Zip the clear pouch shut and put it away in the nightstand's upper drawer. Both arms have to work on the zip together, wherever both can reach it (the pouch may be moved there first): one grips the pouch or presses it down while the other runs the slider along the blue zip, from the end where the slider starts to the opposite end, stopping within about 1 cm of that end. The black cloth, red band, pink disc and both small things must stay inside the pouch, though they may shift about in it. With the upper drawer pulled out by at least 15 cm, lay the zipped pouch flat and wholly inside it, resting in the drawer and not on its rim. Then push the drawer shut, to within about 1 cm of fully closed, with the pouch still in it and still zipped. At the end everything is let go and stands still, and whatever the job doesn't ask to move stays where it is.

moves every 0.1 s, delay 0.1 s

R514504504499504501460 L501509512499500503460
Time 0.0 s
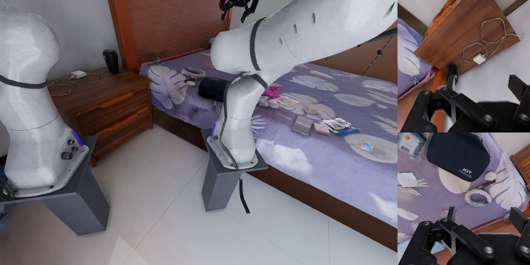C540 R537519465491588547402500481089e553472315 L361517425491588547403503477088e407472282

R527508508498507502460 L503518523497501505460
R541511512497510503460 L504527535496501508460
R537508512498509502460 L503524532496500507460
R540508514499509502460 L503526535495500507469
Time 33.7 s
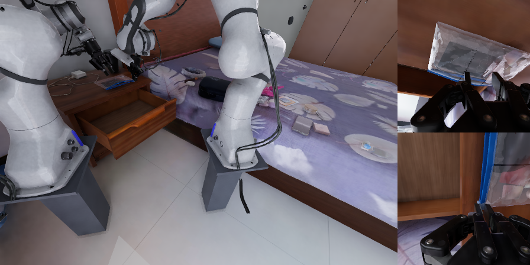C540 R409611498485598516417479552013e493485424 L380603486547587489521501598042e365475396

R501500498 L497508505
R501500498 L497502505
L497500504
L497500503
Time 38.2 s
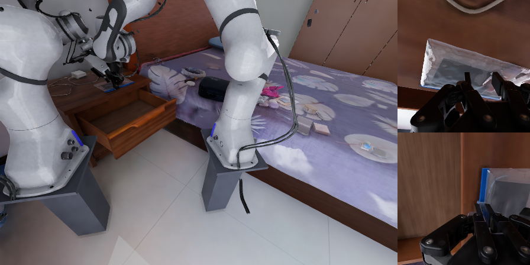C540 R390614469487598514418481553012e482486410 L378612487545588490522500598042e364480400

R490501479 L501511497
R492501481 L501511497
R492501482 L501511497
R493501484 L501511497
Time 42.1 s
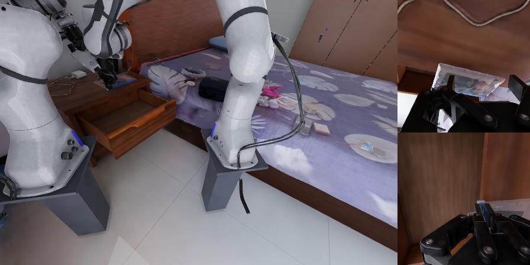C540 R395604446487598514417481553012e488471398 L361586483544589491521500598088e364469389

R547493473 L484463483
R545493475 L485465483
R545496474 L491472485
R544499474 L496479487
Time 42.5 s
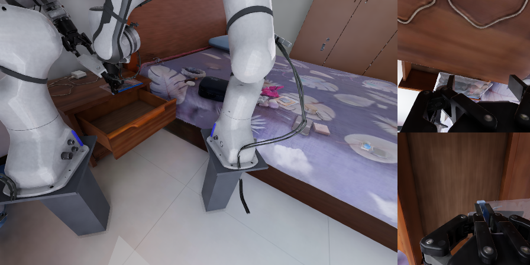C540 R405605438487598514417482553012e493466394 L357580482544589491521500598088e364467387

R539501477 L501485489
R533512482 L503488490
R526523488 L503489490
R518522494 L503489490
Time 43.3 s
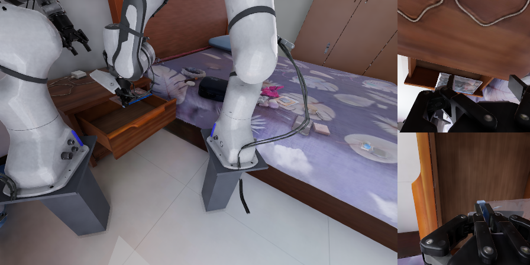C540 R419617427487598514417482553012e492466391 L356576479545589489522501598088e365465385

R496542509 L504499499
R493533510502499502490 L503500499
R487535514 L503500499
R480535517502500502490 L503500499
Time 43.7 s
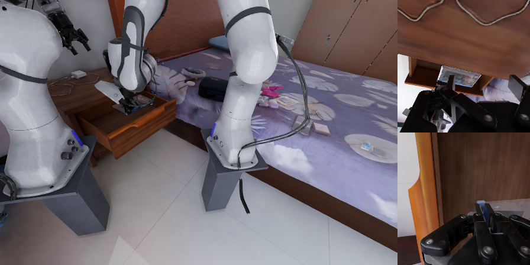C540 R420626426488598514417482553012e486472392 L356575479545589489522501598088e365465385

R472532522502500503490 L503500499
R467529526501500503490 L503500500
R464526529501500503490 L503500500
R463525530 L503500499
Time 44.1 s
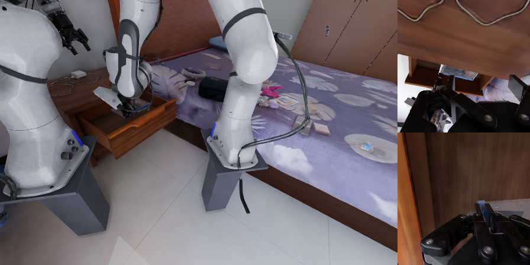C540 R413634430487598516417480552012e479480394 L356575479545589489522501598088e365465384

R468529526 L503500499
R473535522 L503500499
R482541516 L503500499
R489545512 L503500499
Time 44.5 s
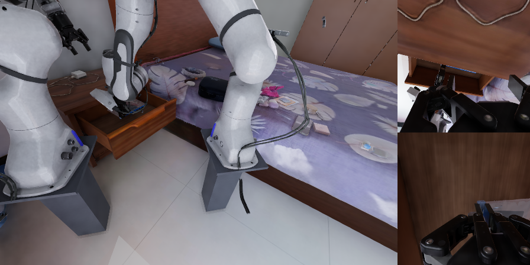C540 R407640435485597517418479552012e475488397 L356575479545589489522501598088e365465384

R493540509 L502500499
R494533508
R493526508
R493521508
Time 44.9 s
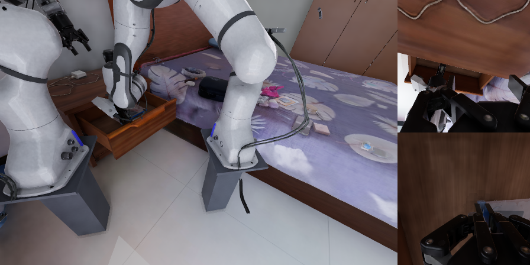C540 R406651436488598516417481553012e471497398 L356575479546588489522501598088e365465384

R494515508
R494510507499499503490
R495506507499499503514
R495504507499499503514
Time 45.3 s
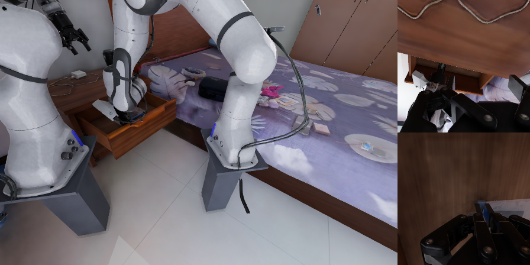C540 R405654436488598516417481553012e470499398 L357575478546588489522501598088e365465384

R497502506499499502514
R498501504499499502506
R499496503
R500490503
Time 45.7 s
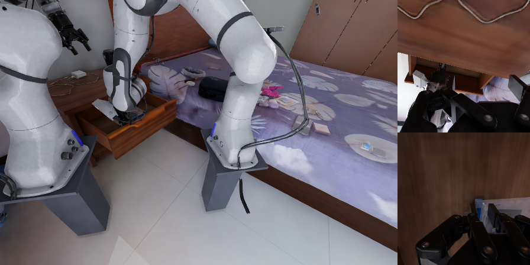C540 R404653437487598516417480553026e470499399 L357575478546588489522501598088e365465384

R501477503
R502464502
R506452500
R512445497
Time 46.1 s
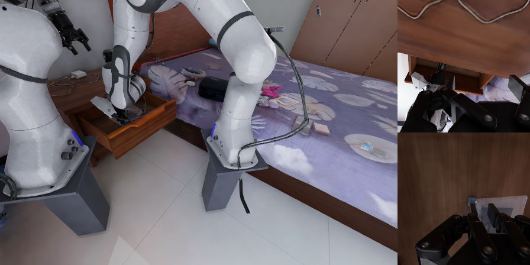C540 R401647438484597517418477552026e472496399 L357575478546588489522501598088e365465384

R517448495498499498500
R522448493498499497500
R526448491498499497500
R527450489498499497500
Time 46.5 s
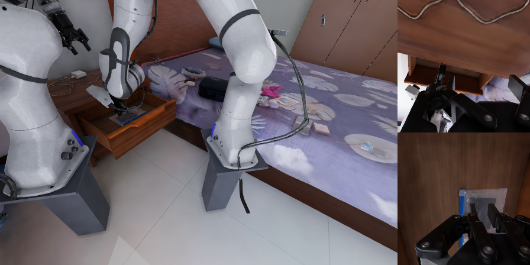C540 R401635438483597517418476552026e476487397 L356575479546588489522501598088e365465384

R525462490498500497500
R525466489498500497500
R524471489498499497500
R523474490499499497500
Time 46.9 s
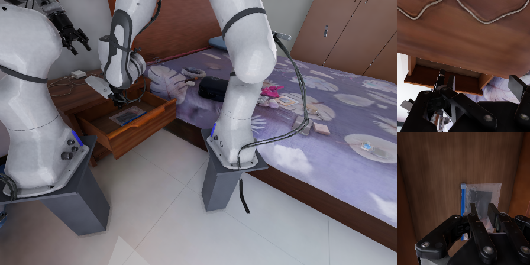C540 R404624436483597517418477552026e482477395 L356575479546588489522500598088e365465384

R521476492499499497500
R520479493
R518481495
R518483496
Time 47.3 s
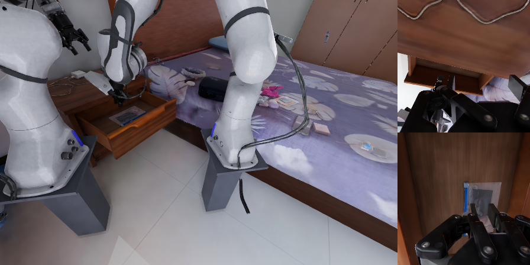C540 R407619434484597516418477552026e486472394 L356575479546588489522500598088e365465384

R517485497
R517485498
R516485498
R515488499
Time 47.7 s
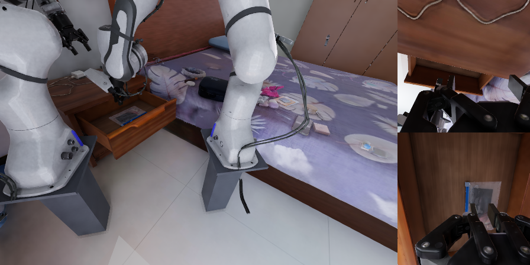C540 R408615433484597516418478552026e488470393 L356575479546588489522500598088e365465384

R514490499
R513493500
R513494500
R512495501
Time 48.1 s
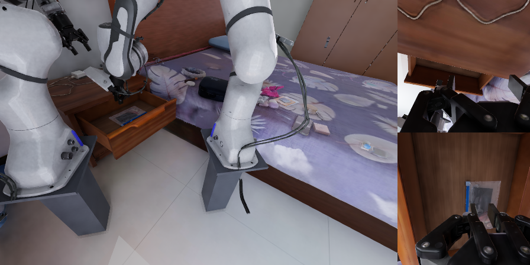C540 R409614433484597516418478553026e489469392 L356575479546588489522500598088e365465384

R512495501
R512495501
R512495501
R511495500
R509494500
R506495499
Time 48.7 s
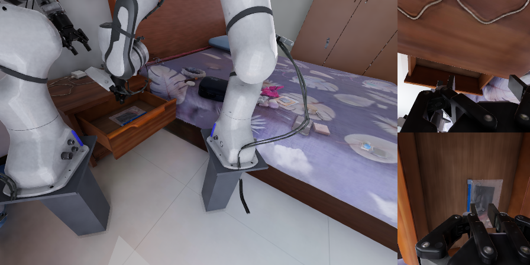C540 R410614433485598516417479552026e490468392 L356575479546588489522500598088e365465384

R504497499
R504498500
R504499500
R503499500
R503498500
R502498500
R502498500
R502498500
R502499500
R503499500
R502499500
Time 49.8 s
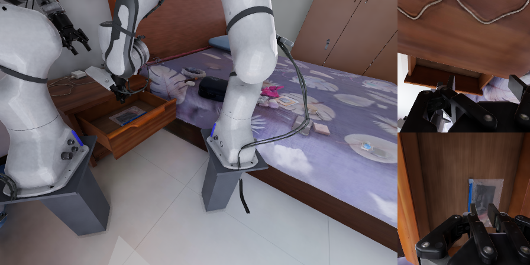C540 R411613433485598516417479552026e490467392 L356575479546588489522500598088e365465384

R502499500
R502499500
R502499500
R516498495499493499484
R530498490499487497484
R533497489498486497487
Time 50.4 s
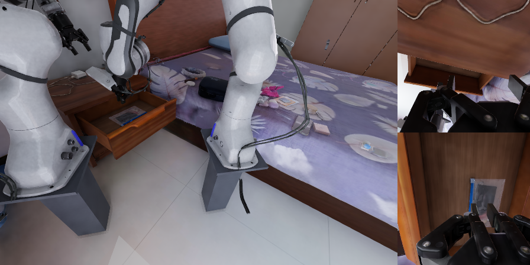C540 R413614432486598515415480549019e491467392 L356575479546588489522500598088e365465384

R538496487498483498500
R540495485498481498500
R535495487498483499500
R536494486498481500500
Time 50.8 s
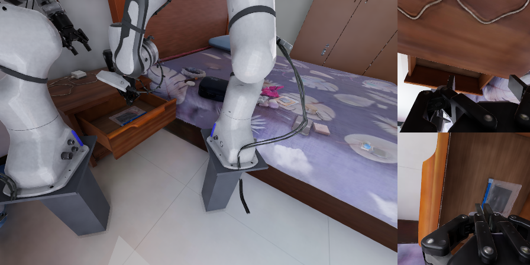C540 R425614429490599511407487535010e497463393 L357575479546588489522501598088e365465384

R537494486499480500500
R532494488499482501500
R534494488499481501500
R536494487499480500500
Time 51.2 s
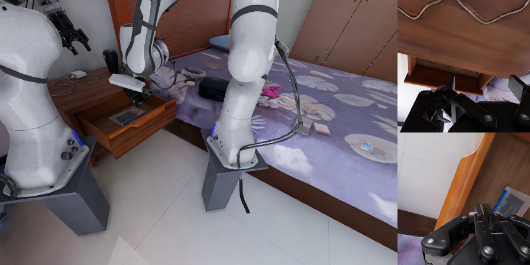C540 R437614424492599506402491518010e503459394 L357575479546588489522501598088e365465384

R531494489500482501500
R533494489500481501500
R535494488500479501500
R529494490500482501500
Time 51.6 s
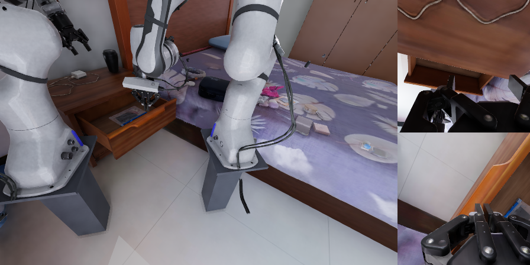C540 R449614420495600503400495499010e509456394 L357575479546588489522500598088e365465384

R528500491499480501500
R526505492499478500500
R520518494499475500500
R513529496499474499500
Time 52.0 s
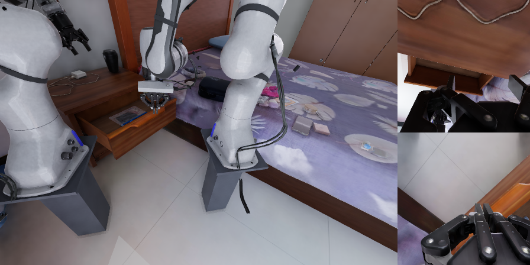C540 R460615416499600499403498478010e513454395 L357575479546588489522500598088e365465384

R500540500499474500500
R491550504498474500500
R485542504498482501500
R475535510500486502500
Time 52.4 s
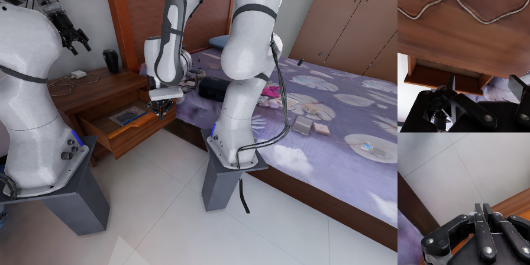C540 R465623414503600498411502454010e509457399 L357575479546588489522500598088e365465384

R468527514501487504500
R464518517503489505500
R464513518503491506500
R461510520503491506500
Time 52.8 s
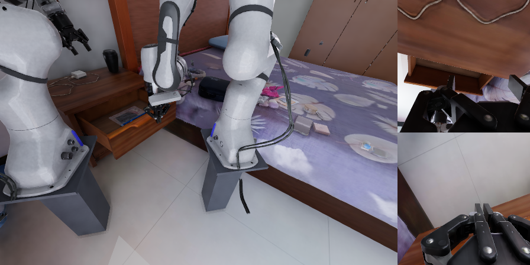C540 R461629417503600499418502443010e501463402 L357575479546588489522500598088e365465384

R458509523503491507500
R452508527504491507500
R449509529504491507500
R455509525503493506500
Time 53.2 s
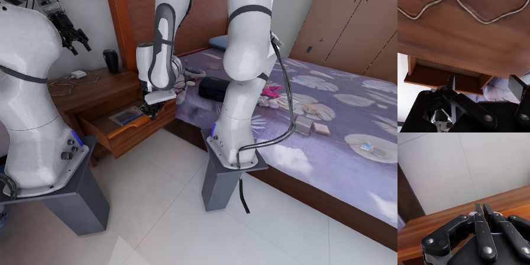C540 R453629422499600502422501437010e499465403 L357575479546588489522500598088e365465384

R450508528503493506500
R447508530504492506500
R454508525503493506500
R451508527503493506500
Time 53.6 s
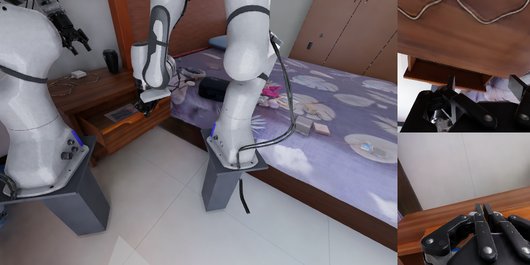C540 R443629428495600505427500432010e496468405 L357575479546588489522500598088e365465384

R449507529504492506500
R455507524503494505500
R452507527503493506500
R448507529503493506500
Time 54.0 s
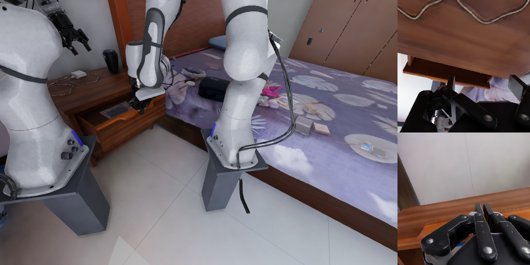C540 R434629433492599508431500428010e494471407 L357575479546588489522500598088e365465384

R455507524503494505500
R451506527503493506500
R448506528503492506500
R455506524502494505500
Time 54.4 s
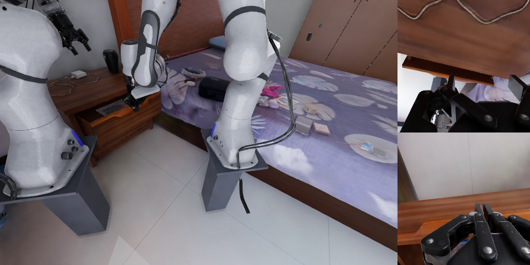C540 R426629439489599510436500423010e491474408 L357575479546588489522500598088e365465384

R451506526503494506500
R448506528503493506500
R454507524502494506500
R453507525502494506500
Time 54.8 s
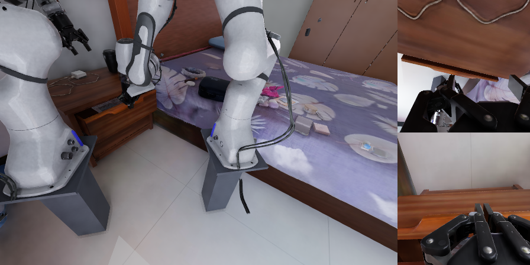C540 R416629445485598512440501420010e489478411 L357575479546588489522500598088e365465384

R455507524502494506500
R457507523502494506500
R463507519502495505500
R466507517501497504500
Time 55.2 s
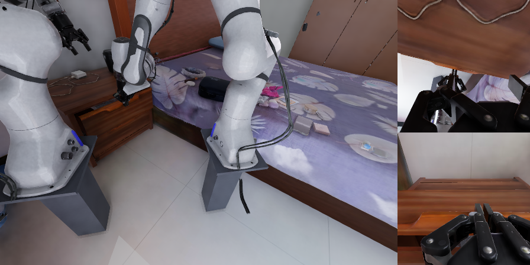C540 R408629450482597514445501417010e487481413 L356575479546588489522500598088e365465384

R469507515500498503500
R471507514500498503500
R475507512500499503500
R476506511500499504500
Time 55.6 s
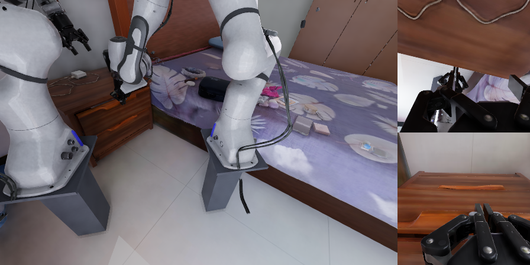C540 R404629453481597514446502416010e486484414 L356575479546588489522500598088e365465384

R477506511499499503500
R477506511499499503500
R477506511499500503500
R477506511499500504500
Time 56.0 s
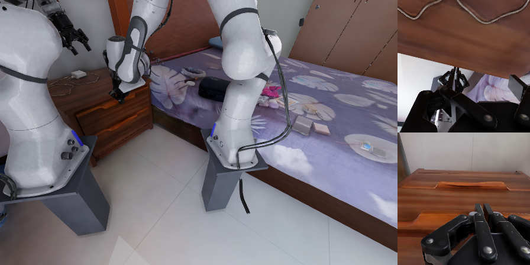C540 R401629454481597514447502415010e486485415 L356575479546588489522500598088e365465384

R479506509499500504500
R482506508499500503500
R484506507499500503500
R485506506499500503500
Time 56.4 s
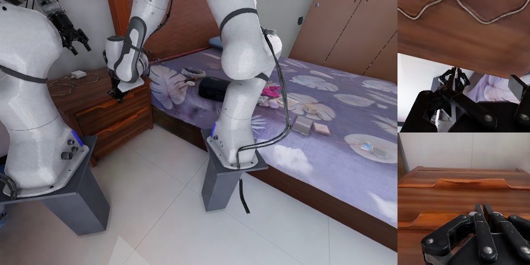C540 R399629455481597514447502415010e486486416 L356575479546588489522500598088e365465384

R485506505499500503500
R486506505499500503500
R486506505499500503500
R486506505499500503500
R486506505499500503500
R486506505499500503500
R487506505499500503500
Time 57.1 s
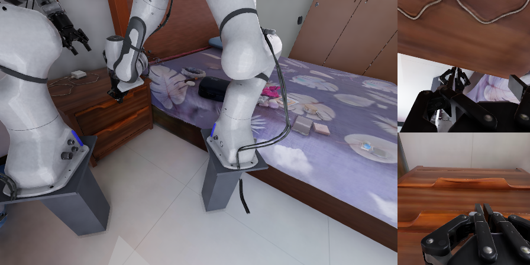C540 R398629456481597514447501415010e486487417 L356575479546588489522500598088e365465384

R489505505
R490502506
R490499506501500503500
R490498506502499503500
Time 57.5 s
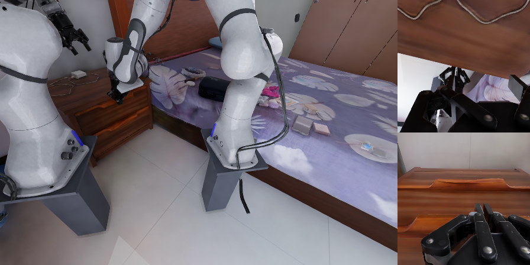C540 R398631455481597512446500416010e486489418 L356575479546588489522500598088e365465384

R490497506502499503500
R490497506502499503500
R490497506502499503500
R490497506502499503500
R490497506502499503500
R490497506502499503500
R500495500502499503500
R510493494502499503500
R521485487502499503540
R532477480502500503540
R541458477501501501540
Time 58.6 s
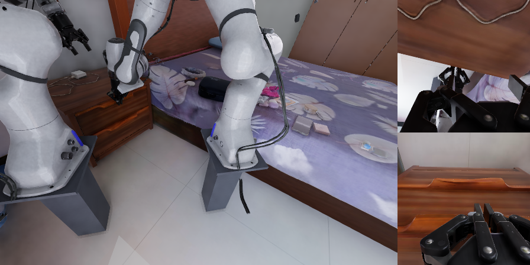C540 R398630454479597512447499415017e486487418 L356575479546588489522500598088e365465384

R546440475501501500540
R547426475501502499540
R541440478501502499540
R545440477500502498540
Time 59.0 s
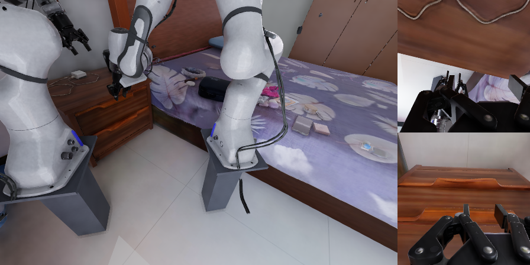C540 R403617451476596513449499414052e493477414 L356575479546588489522500598088e365465384

R539461481499502498532
R533476484499502497523
R528489488499502497514
R523496490499502497506
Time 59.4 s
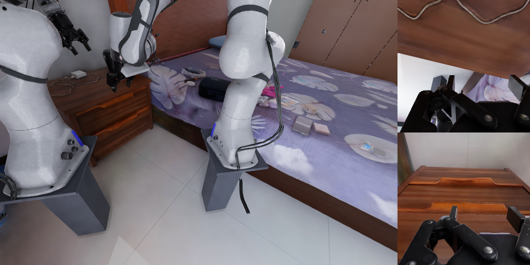C540 R409605448476596514448500415086e501467409 L356575479546588489522500598088e365465384

R520498491
R518498492
R517497493
R517497493
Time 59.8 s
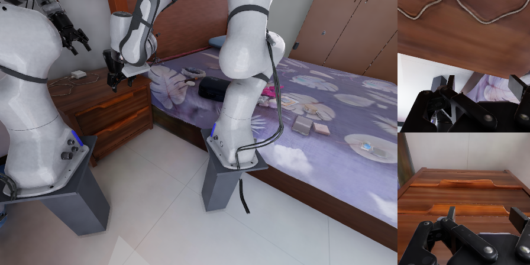C540 R410605447477596514448500415089e501466408 L356575479546588489522500598088e365465384

R517497493
R517497493
R517497493
R515496494
R511496496
R507496498
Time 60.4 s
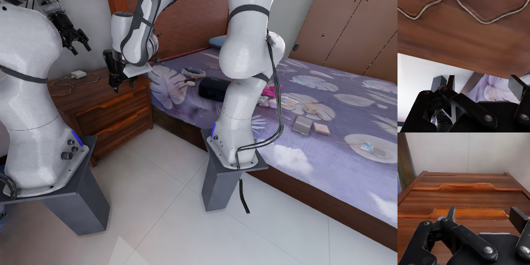C540 R413605446478597513447500415089e502465408 L356575479546588489522500598088e365465384

R503498499
hold
hold
R498501501
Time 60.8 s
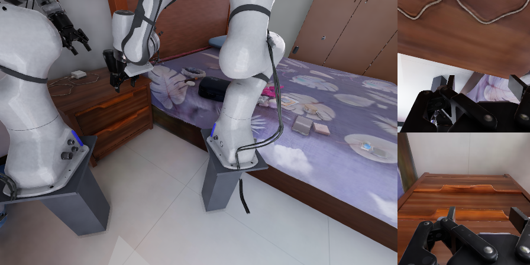C540 R414604445479597514447500415089e503463406 L356575479546588489522500598088e365465384

R498501501
R498501501
R498501501
R498501501
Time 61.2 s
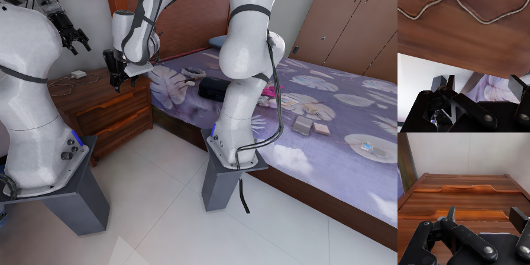C540 R414604445479597514447500415089e504463406 L356575479546588489522500598088e365465384

R498501501
R498501501
R498501501
R498501501
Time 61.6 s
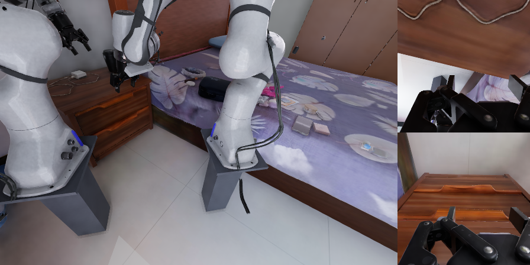C540 R414604445479597514447500415089e504463406 L356575479546588489522500598088e365465384

R498501501
R498501501
R498501501
R498501501
